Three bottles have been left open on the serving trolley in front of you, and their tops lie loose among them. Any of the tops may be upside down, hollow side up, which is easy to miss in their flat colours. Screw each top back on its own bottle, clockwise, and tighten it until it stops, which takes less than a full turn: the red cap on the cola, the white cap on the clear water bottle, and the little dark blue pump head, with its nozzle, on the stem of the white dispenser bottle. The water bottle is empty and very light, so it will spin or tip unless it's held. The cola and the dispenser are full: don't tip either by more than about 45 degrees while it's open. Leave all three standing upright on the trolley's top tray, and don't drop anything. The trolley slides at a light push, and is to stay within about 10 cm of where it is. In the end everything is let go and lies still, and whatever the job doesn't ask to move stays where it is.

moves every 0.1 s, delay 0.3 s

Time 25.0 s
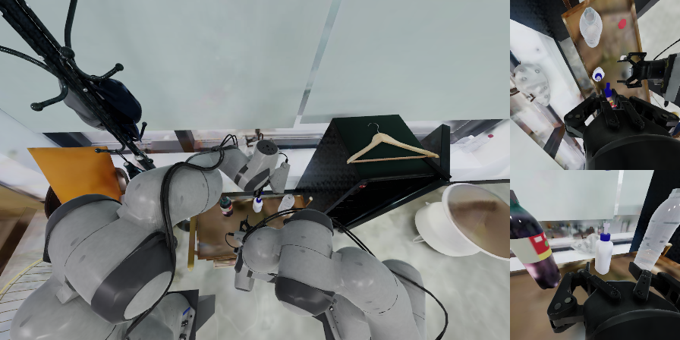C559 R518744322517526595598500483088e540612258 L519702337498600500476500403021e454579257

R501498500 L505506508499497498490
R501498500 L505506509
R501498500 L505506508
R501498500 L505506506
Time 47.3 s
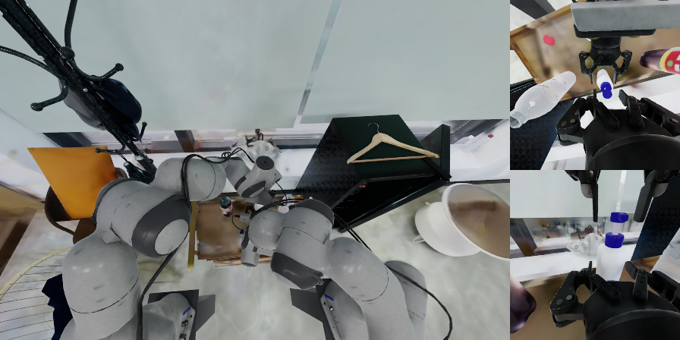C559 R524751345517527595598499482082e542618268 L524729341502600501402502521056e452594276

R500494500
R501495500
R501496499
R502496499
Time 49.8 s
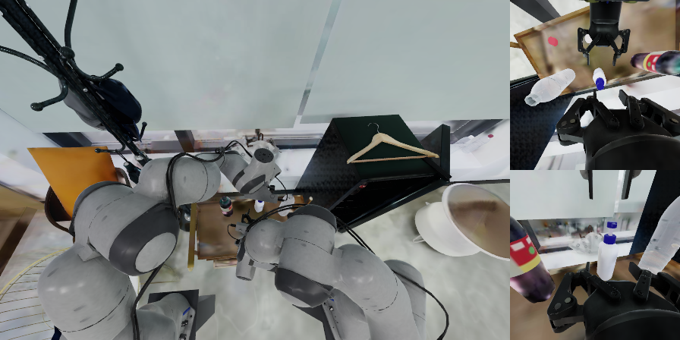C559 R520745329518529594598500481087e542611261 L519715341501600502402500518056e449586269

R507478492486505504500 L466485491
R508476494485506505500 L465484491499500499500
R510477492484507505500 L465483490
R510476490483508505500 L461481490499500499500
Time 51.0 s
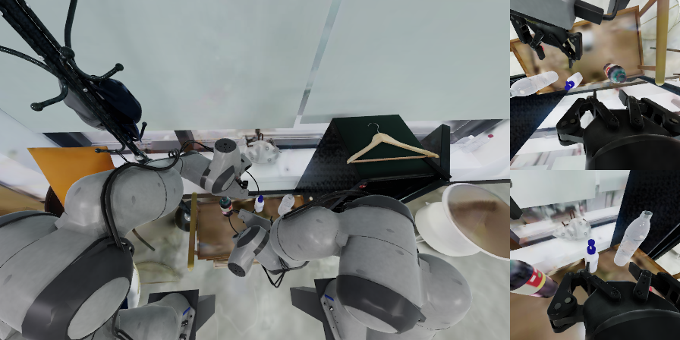C559 R527724320533559574592498461087e564583257 L488701337501600499401501510056e440572249

R519466494485509508500 L474489479498495498500
R523462496485509510500 L488495475497494497500
R525462497486509510500 L500501472497493496500
R529462498488508511500 L514507473497494496500
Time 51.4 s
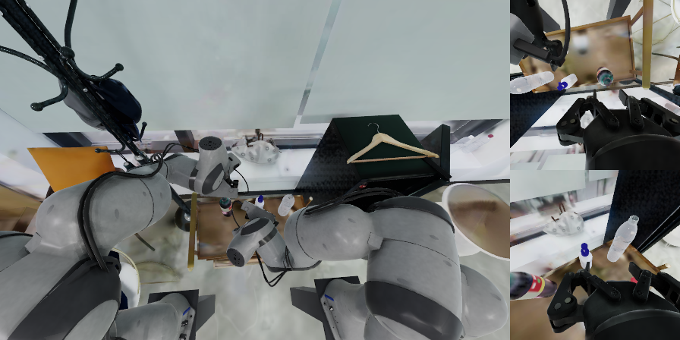C559 R530717318537569563588495453087e574577253 L478697334503600498400503505056e440569241

R531463499489508512500 L524511474497494496500
R533464500489508512500 L533514476498494496500
R525472502492506510500 L529511484499495497500
R526472504494506511500 L532513488500494497500
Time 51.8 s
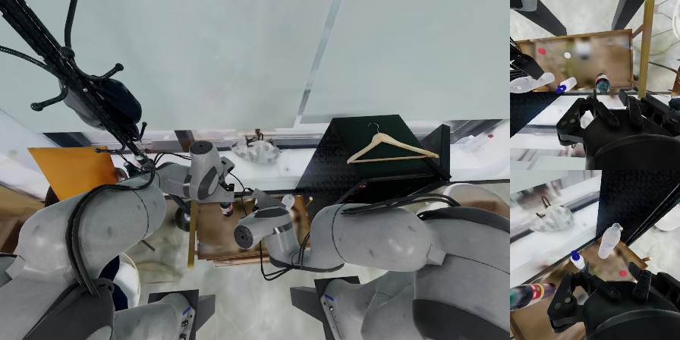C559 R539707316539579548582494444087e586570246 L477697326507600494400506497056e441568235

R527472503494506511500 L535515490501493497500
R532470504493507512500 L541518490500493497500
R526474505495506511500 L537517493500494497500
R528472505496506511500 L539518493500494497500
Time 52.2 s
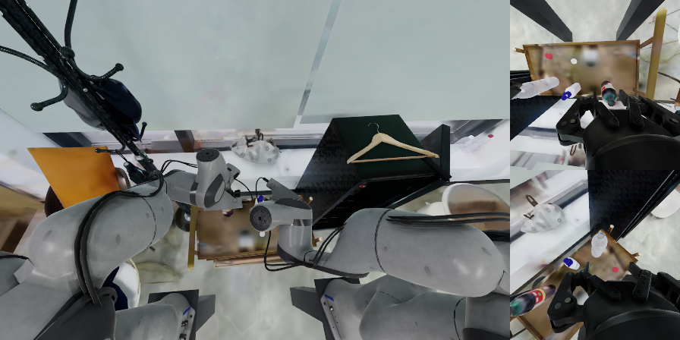C559 R548698316536586536577494437087e598566237 L484700319509599491401508491056e442568235

R529471504496507511500 L541520494500494497500
R534469503495509512500 L544521492500493497500
R529473504496507509500 L538519495500495497500
R532471502496508509500 L539519495501495498500
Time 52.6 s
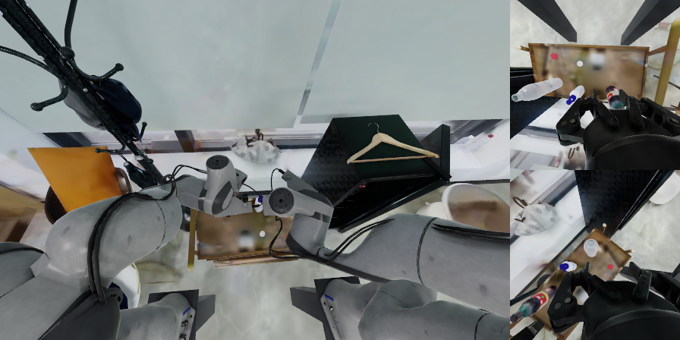C559 R557692316531591527572496431087e607565229 L493704315510599491402509484056e443568237

R534470500496509509500 L541520496501494499500
R538468499496510509500 L546521495501493500500
R533472501497508508500 L542518498501495499500
R534471499498509508500 L544518499501494499500
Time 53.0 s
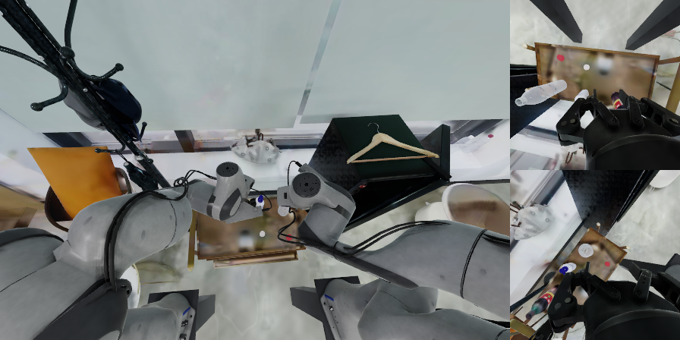C559 R566685316524595519566498425087e616566221 L502708311512599490403509478056e444570241

R535471498498510509500 L545518501501494499500
R539469497497512509500 L549520500501493500500
R533473498498510508500 L543518502501494499500
R535472498498510508500 L545519501501494499500
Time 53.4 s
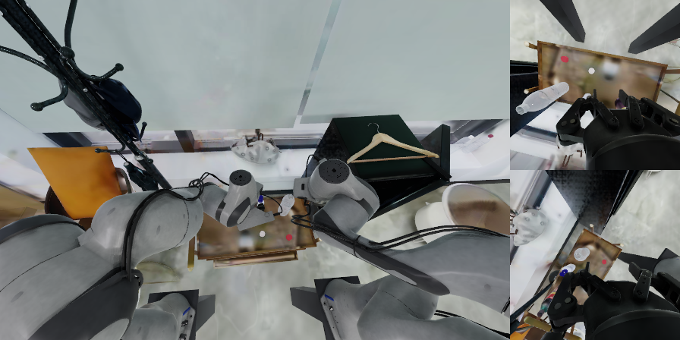C559 R575678315518598512558499419087e624569214 L511713307510599491405507471056e446572245

R536471497498511508500 L546520502502493500500
R541469496497512509500 L550522501502492501500
R535473499498510507500 L545519502502494500500
R532473501498509507500 L548521500502493500500
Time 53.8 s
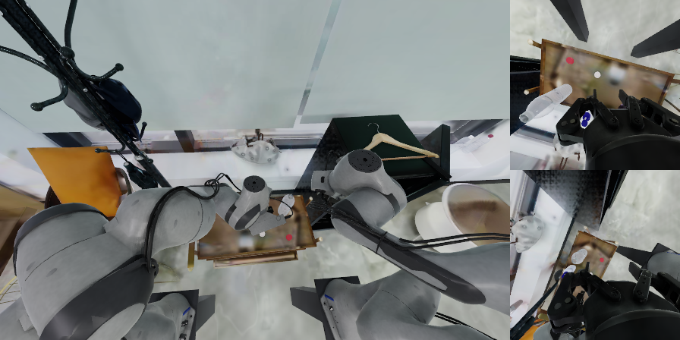C559 R585671312511599506549500413087e630572206 L521716304509599492407505465056e450575250

R529474502498509506500 L549523501502492500500
R529474503497509505500 L554525500503491501500
R524478505498507503500 L545521502502494500500
R517483507499505502500 L546523500502494501500
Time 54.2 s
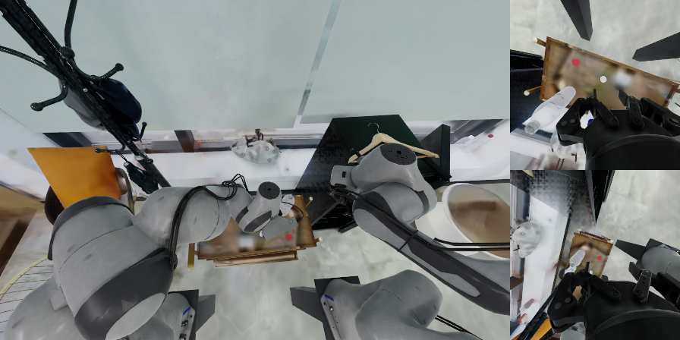C559 R594666310504600502540500408087e634576199 L531720302506600493409503458056e456578254

R511487508500503501500 L547524500502493501500
R508490508 L550526500503492502500
R508490508 L542523500502494502500
R509491508 L542526499502494503500
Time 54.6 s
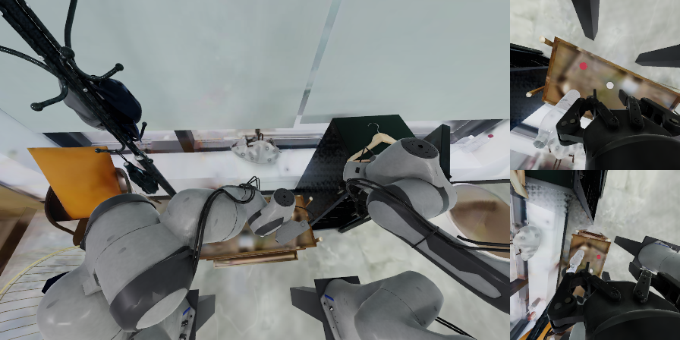C559 R598662309500600500535500406087e635578196 L542724300505600495413502451056e463583257

R508492508 L542529500502493503500
R506495506 L545532500502492504500
R503498504 L537528501502494503500
R501501503 L530537504502496503500
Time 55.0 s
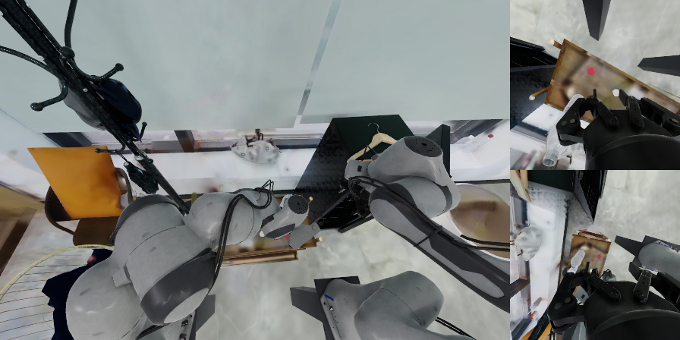C559 R599661309499600500534500406087e635578196 L552729297503600498417502444056e471588258

R500502502 L522542507502497502500
R500502501 L517545509501498502500
L516544509
L516536508
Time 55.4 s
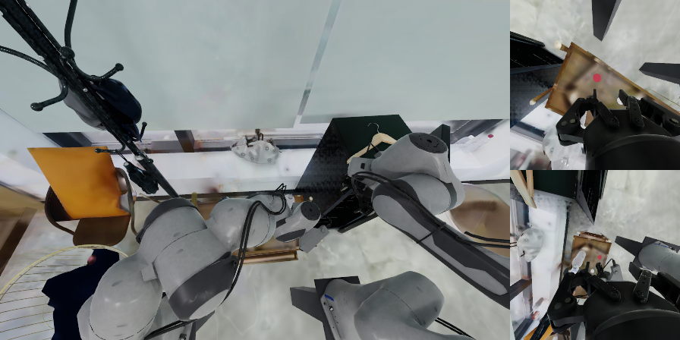C559 R601660310499600500533500406087e635578196 L561735296501600499421500439056e479594259

L515531508
L513527508
L512525508
L511524507
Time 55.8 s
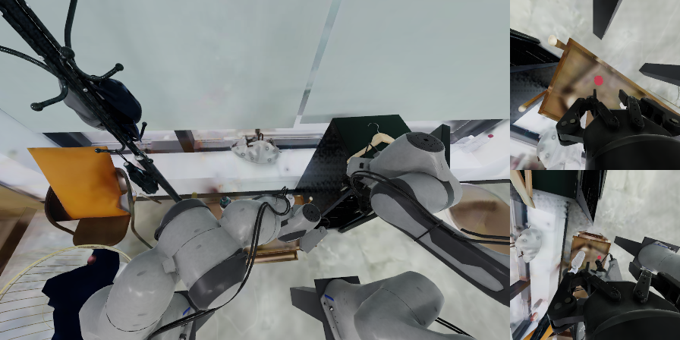C559 R601660311500600499533499406087e634577197 L562744296499600498422498438056e484601261

L511523507
L511523506503500498500
L511523506503500498500
L510522505
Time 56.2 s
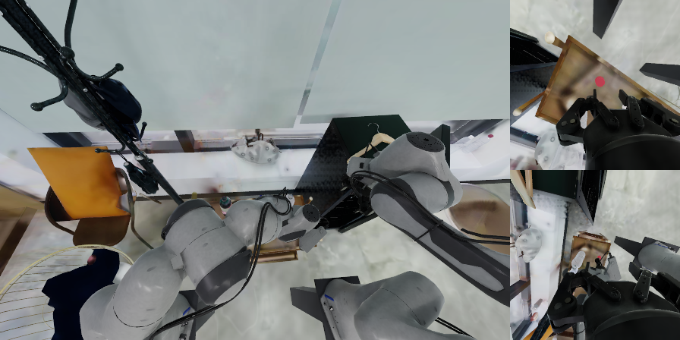C559 R601660311500600499533499406087e634577197 L563748297498600498422497438056e486604262

L510519505
L510516505
L510514505
L510512505
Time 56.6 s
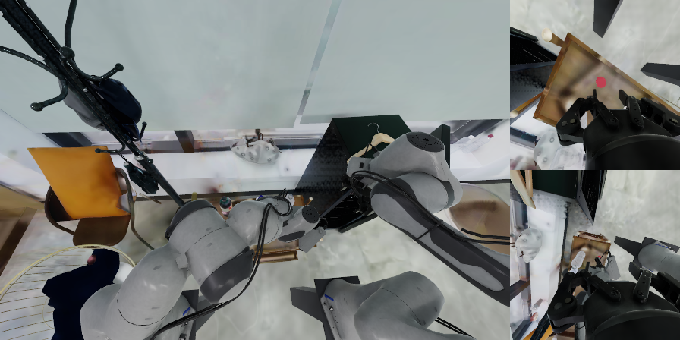C559 R601660311500600499533499406087e634577197 L563751298498600499422498437056e487606262

L510512504
L508512503
L506509502
L504505501
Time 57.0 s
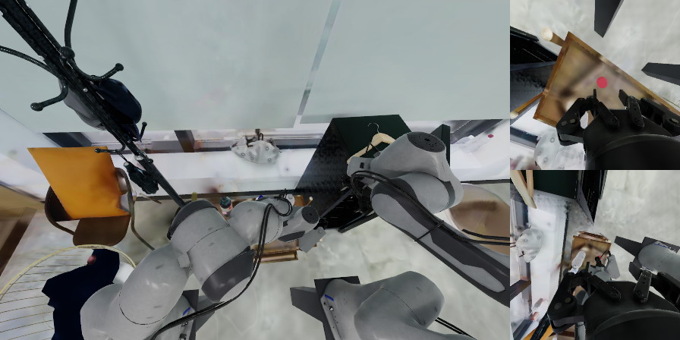C559 R601660311500600500533500406087e634577197 L564752298499600499422499437056e487607263

L502501501
L500498501
L499497500
L498497500
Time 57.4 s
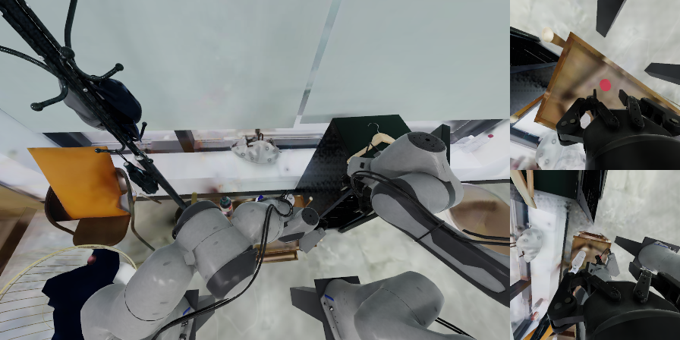C559 R601660311500600500533500406087e634577197 L566755299500600500422500438056e489610264

L498497499
L498497499
L498497499
L498497499
L498497499
L498497499
L498498499
L497498499
L497499498
L497499498
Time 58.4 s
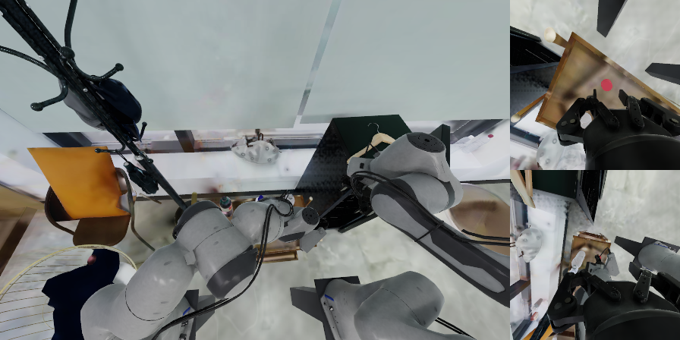C559 R601660311500600499533500406087e634577197 L566755299500600501422501438056e489610264

L497500498
L497500498
L498500499
hold
hold
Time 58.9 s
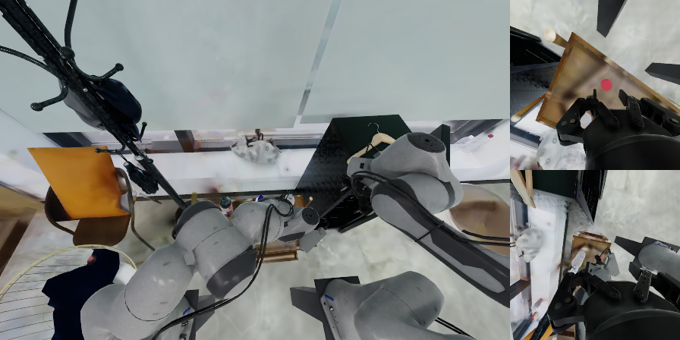C559 R601660311500600500533500406087e634577196 L566755299500600501422500438056e489610264

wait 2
L500509499499500500494
L500517498499500500494
L501522498
L503526498
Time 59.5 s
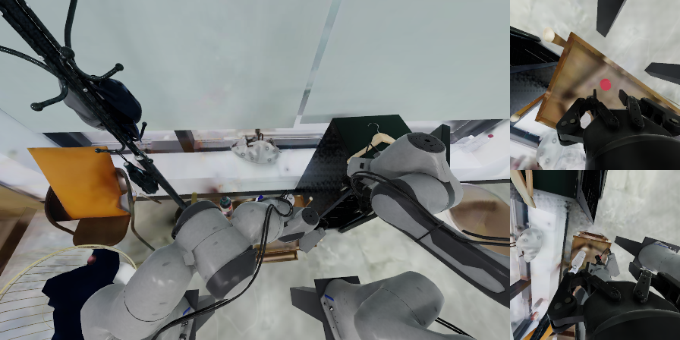C559 R601660311500600500533500406087e634577196 L565755299500600501422500438055e489609263

L506523499
L509522501
L511520503
L512519504
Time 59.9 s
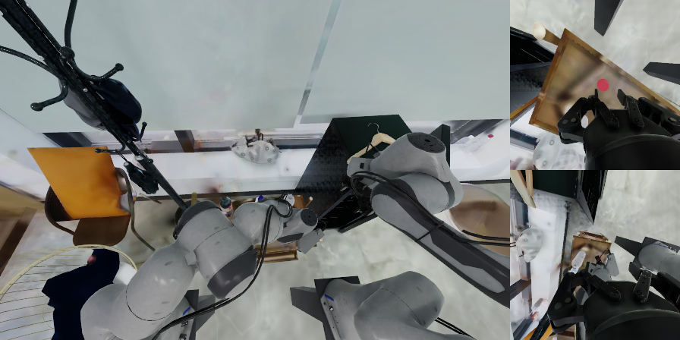C559 R601660311500600500533500406087e634577196 L563758298498600500422498438050e489611264

L512520504
L512521504
L512521504
L512518504
